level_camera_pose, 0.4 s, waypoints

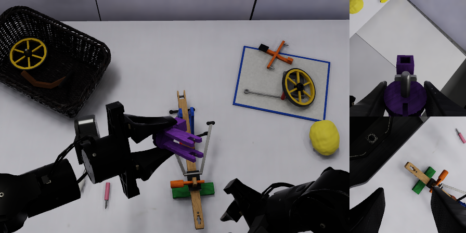R 102 691 113, -38 93 2, -69 -30 66, 46. L -11 587 228, 88 22 42, -12 -76 64, 37. Camera 931, 0 92 40, 100 0 0
R526673278462593502431470566046 L497647307588522542488424564037

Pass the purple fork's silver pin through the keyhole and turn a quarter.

R519644280423563512454432558046 L498647306588522542489424564000
